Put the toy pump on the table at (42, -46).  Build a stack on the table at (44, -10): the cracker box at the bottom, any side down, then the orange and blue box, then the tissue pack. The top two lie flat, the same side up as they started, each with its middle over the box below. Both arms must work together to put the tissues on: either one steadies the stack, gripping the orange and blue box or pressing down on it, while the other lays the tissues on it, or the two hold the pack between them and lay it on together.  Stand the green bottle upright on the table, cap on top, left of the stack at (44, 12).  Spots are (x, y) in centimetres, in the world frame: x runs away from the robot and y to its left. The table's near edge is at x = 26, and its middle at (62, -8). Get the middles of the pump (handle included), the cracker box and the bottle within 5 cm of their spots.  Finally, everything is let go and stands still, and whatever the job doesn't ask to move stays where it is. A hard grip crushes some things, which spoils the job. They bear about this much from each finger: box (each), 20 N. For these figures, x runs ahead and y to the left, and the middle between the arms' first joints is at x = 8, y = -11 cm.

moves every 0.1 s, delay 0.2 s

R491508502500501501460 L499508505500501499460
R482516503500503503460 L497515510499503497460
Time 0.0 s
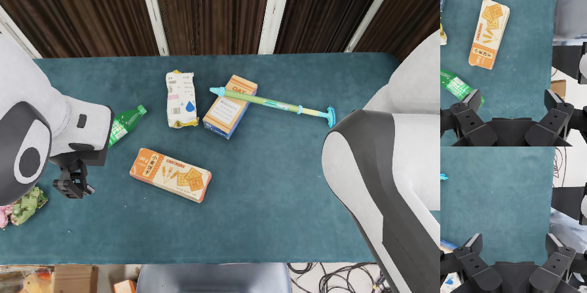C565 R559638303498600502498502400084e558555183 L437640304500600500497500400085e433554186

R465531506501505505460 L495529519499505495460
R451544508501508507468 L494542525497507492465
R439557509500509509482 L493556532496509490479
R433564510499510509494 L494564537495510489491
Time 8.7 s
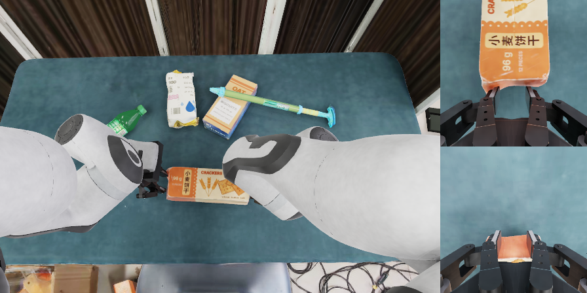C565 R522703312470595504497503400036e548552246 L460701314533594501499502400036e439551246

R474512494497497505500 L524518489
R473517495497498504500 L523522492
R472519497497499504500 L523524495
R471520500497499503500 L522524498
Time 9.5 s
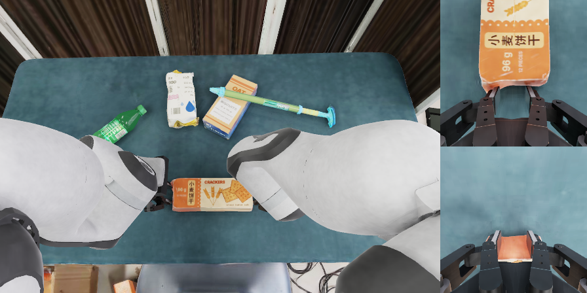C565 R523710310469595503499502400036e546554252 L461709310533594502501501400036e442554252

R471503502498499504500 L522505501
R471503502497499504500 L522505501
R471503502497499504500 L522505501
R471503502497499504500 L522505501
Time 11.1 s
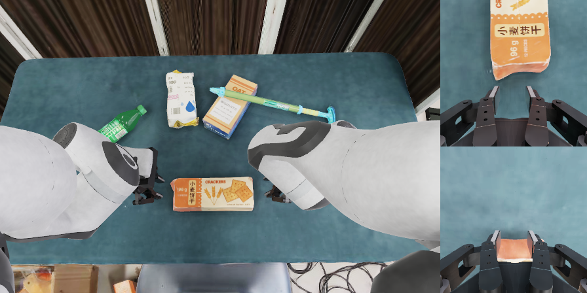C565 R532700316468595501501501400049e552552246 L455700313535594499498499400036e437550243

R509480575497507490500 L489447488
R509494584495508488500 L490461488
R511504589494508487500 L492479489
R511510592493508486500 L494492490499499503500
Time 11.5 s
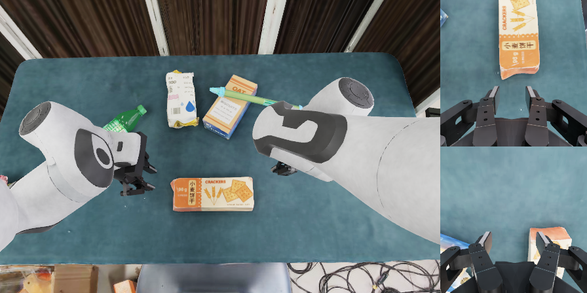C565 R535686336476597505495504400060e554551245 L453682313536593501499501400036e433547226

R511512593494508486500 L495500491498499503500
R510510593494508486500 L495503492498499503500
R509508584495507487500 L496503493499499503500
R508506575496506488500 L496502494499499503500
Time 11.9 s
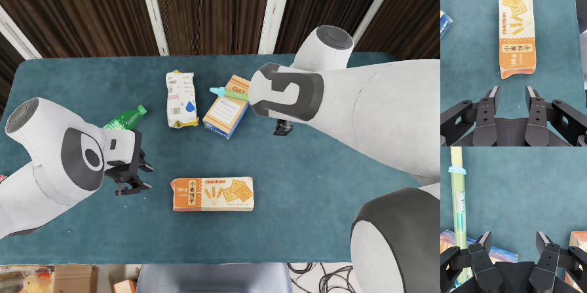C565 R538686365488599503488502401060e551560263 L453679312536593501499501400036e432547221

R507505558496505489500 L496501495
R506505544497505490500 L498500497
R505504526497504492500 L499499499
R504504514498504494500 L499498500
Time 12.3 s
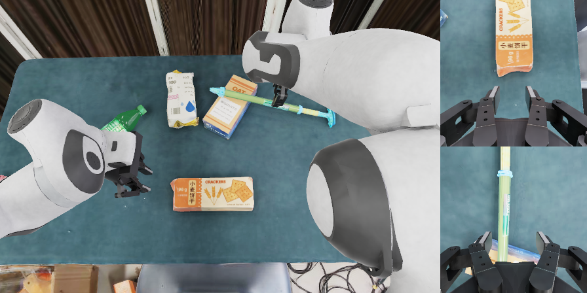C565 R539686383495600502486501401060e548569274 L452680311534594499500499400036e432547220

R504503505498503495500
R505502500498503495500
R505501498497503495500
R505501498497503495500
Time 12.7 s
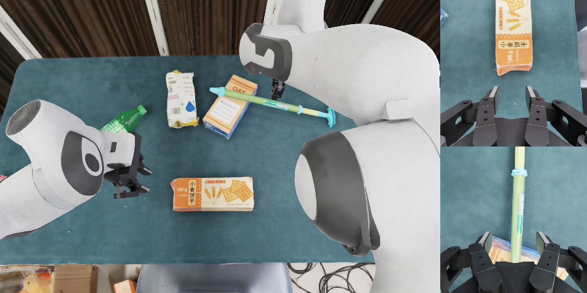C565 R539687385496600502485502401060e547572277 L451680310534594500500500400036e432547219

R503501499498503496500
R501502501499502498500
R500502501
hold
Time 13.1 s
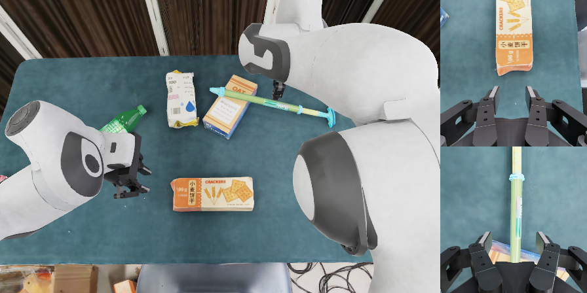C565 R540687385500600500483500401060e546572277 L452680310534594500500500400036e432547219

hold
hold
hold
hold
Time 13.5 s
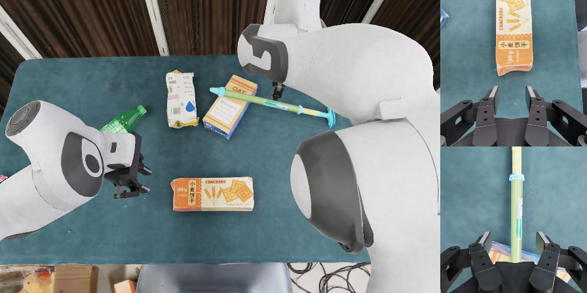C565 R540688385500600500483500402060e546574278 L452680310534594500500500400036e432547219

hold
R501511497
R501522495
R501533494
R501539495501501500500
R501540496
R499537498
R498532499503500502500
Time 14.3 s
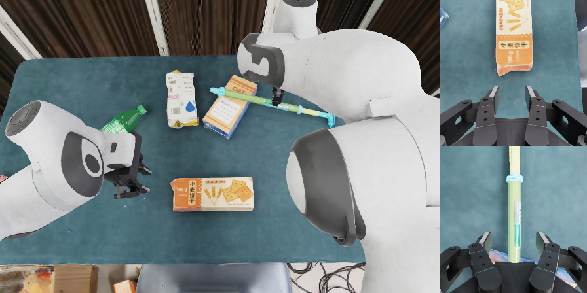C565 R541697384502600498482499402060e545576281 L452680310534594500500500400036e432547219

R496527500503500502500
R496517500502501503500
R496509499502501503500
R496503500502501503460
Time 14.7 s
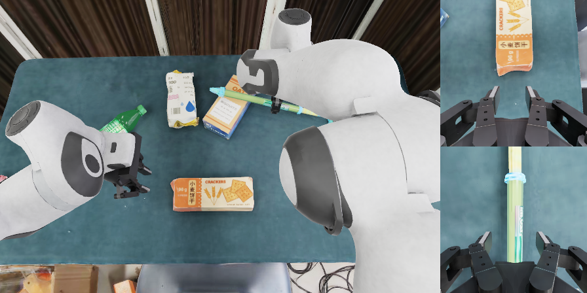C565 R542706383503600498483499402060e545580284 L452680310534594500500500400036e432547219

R495500501503501503460
R495500501503501503460
R496500501502501503460
R496500499501501503470
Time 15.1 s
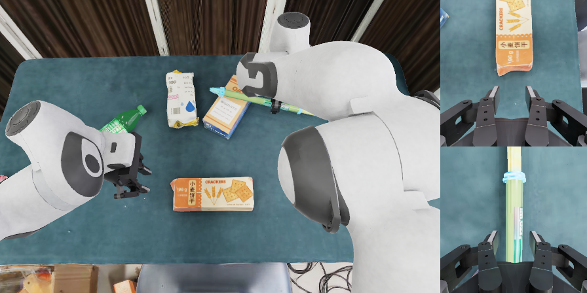C565 R542706384503600499483500401030e544581284 L452680310534594500500500400036e432547219

R497500498501501503479
R497500497501501503479
R498501496500500502479
R498501495
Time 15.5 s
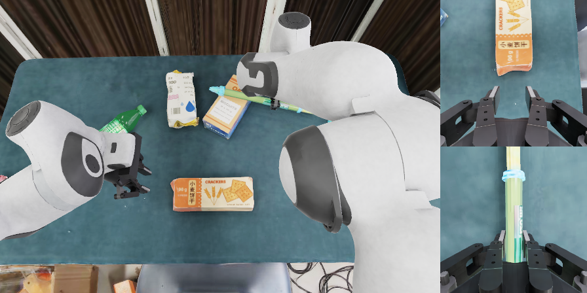C565 R541706384501600501481501402021e545581284 L452680310534594500500500400036e432547219

R499500496
R499500496
R500500497
R500500497
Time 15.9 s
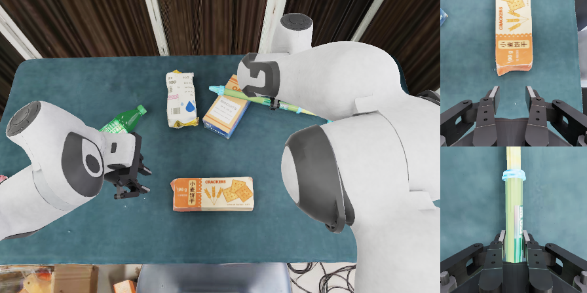C565 R541707384500600501481501402021e545580284 L452680310534594500500500400036e432547219

hold
hold
hold
hold
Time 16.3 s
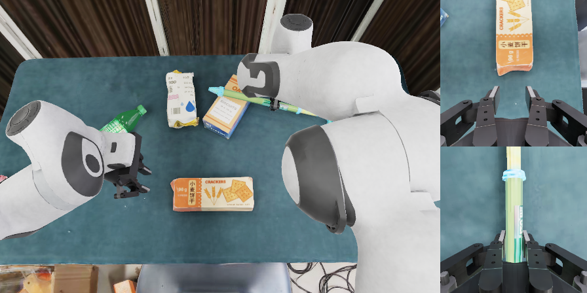C565 R541707383500600501482501402021e545580284 L452680311534594500500500400036e432547219

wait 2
R501487500
R501474500
R508459486500501499490
R515447474500503498490
R528457452500505496490
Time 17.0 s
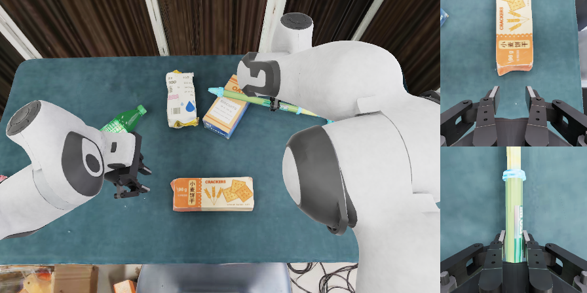C565 R540704382499600499482499402021e546577281 L452680311534594500500500400036e432547219

R538471434500506495490
R544486422500507493490
R544496418501508493490
R543500419501509493490
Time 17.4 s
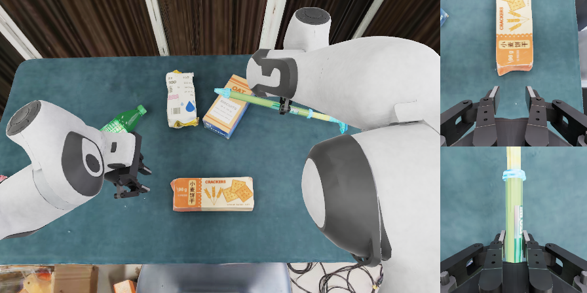C565 R551695364501600497478497403021e549565270 L452680311534594500500500400036e432547219

R540499421502509493490
R540498424503509493490
R539496426503509493490
R538495427503509494490
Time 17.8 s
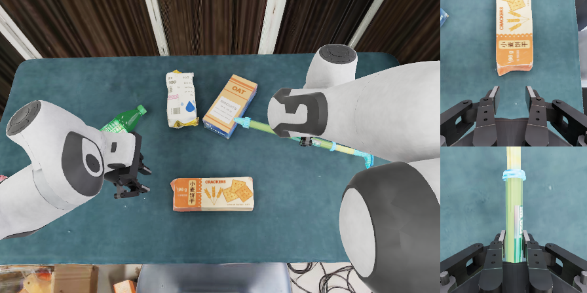C565 R562698342506600494472496404021e553557259 L452680311534594500500500400036e432547219

R537495428503509494490
R533494437504509495490
R529494444504508496490
R523493461505507497490
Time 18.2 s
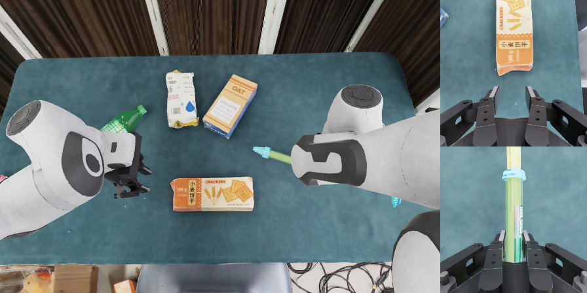C565 R575700317511599491465496406021e559552247 L452680311534594500500500400036e432547219

R519493474505506498490
R512492491505505498490
R508492502505504498490
R506492510505503498490
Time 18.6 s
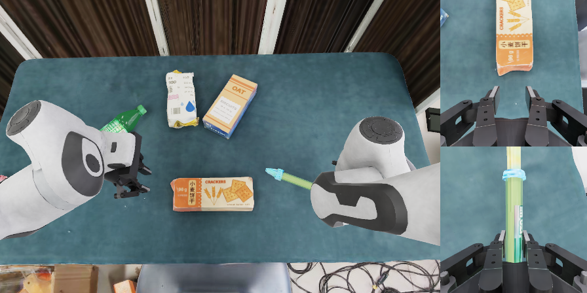C565 R580701303512599490461496408021e563549239 L452680311534594500500500400036e432547219

R506493512505502497490
R506493512505502497490
R506493512504502498490
R505494510503502498490
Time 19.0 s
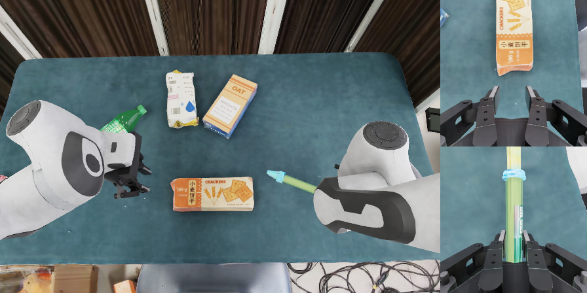C565 R580700303513599492461498408021e564549236 L452680311534594500500500400036e432547219

R505495508502502499490
R504496506
R503498504
R501500501
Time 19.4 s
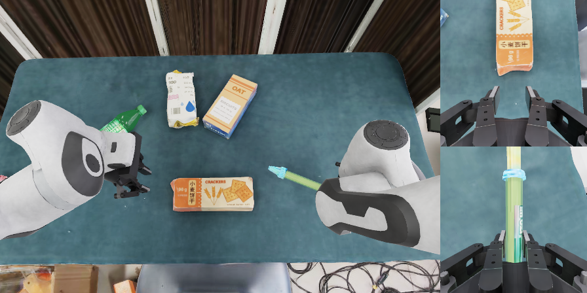C565 R581699305513599494459500409021e564549236 L452680311534594500500500400036e432547219

hold
hold
hold
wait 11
R500510501
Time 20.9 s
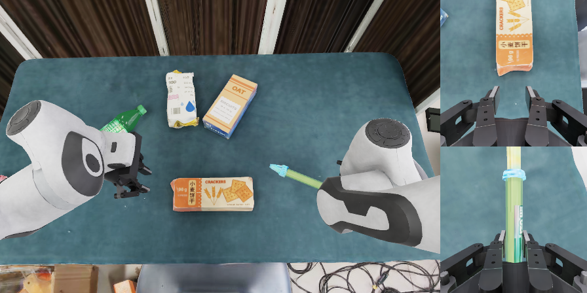C565 R581699305513599494459500409021e564549237 L452680311534594500500500400036e432547219

R500519501
R500527501
R499533502
R499530503
R499525504
R500519505
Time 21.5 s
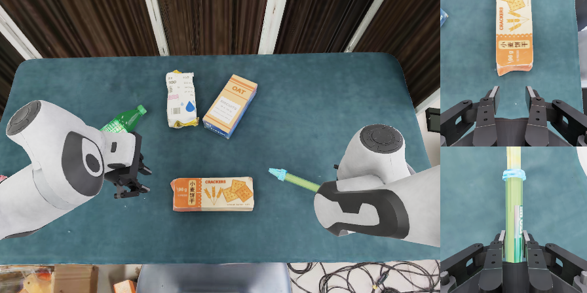C565 R581706304514599493459500409021e562551243 L452680311534594500500500400036e432547219

R501514508
R502509509
R502505509
R503502509
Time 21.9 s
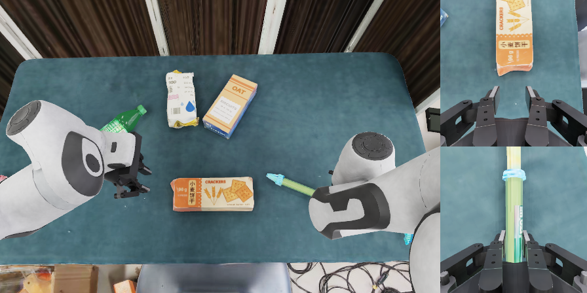C565 R581711303514599492459499409021e561553250 L452680311534594500500500400036e432547219

R502501508
R502501508
R502501507
R503501506
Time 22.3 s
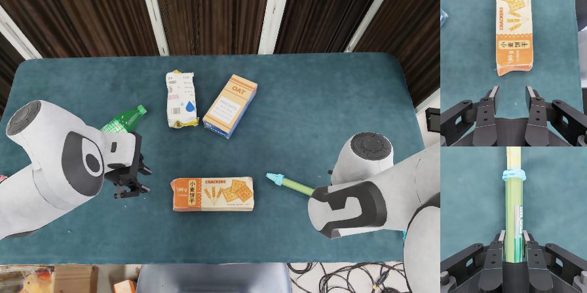C565 R581711304514599493458500409021e560553251 L452680311534594500500500400036e432547219

R503501504
R502501502
hold
hold
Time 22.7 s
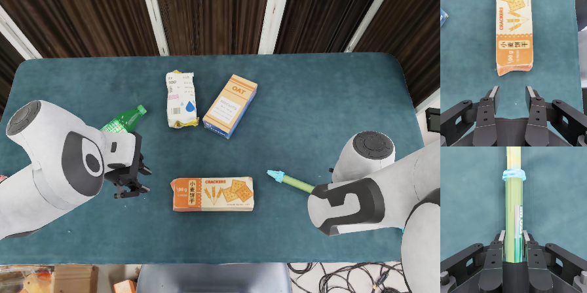C565 R581711306514599494458500409021e560554252 L452680311534594500500500400036e432547219

hold
hold
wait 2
R500499500500500500534 L503492507500502500500
R500499500500500500534 L507484514500504500500
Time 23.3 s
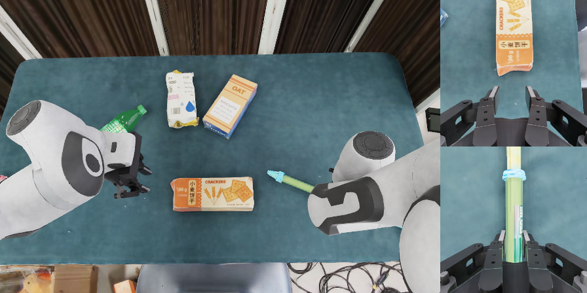C565 R581711306514599494459500409021e560554252 L452680311534594500500500400036e432547219

R500486500500500500534 L514485531500506501524
R499473500500500500525 L520491545500508502524
R491458512501500502518 L526505560499510503524
R482444523503500505507 L531520570498511504513
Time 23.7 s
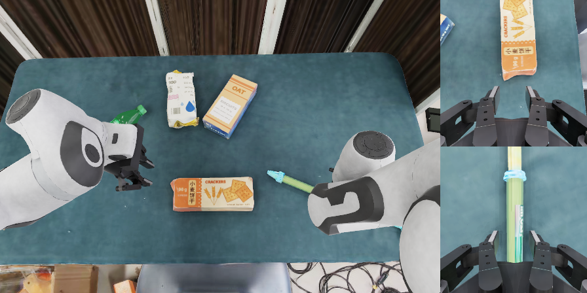C565 R582710307514599494459500409054e561552249 L456674319536593501495502400053e433547225

R466452543505500509505 L533531577498512504500
R452465558506501513500 L534536580497513504500
R444482567506500514500 L533537582498513504500
R444496571505500514500 L533534583498513504500
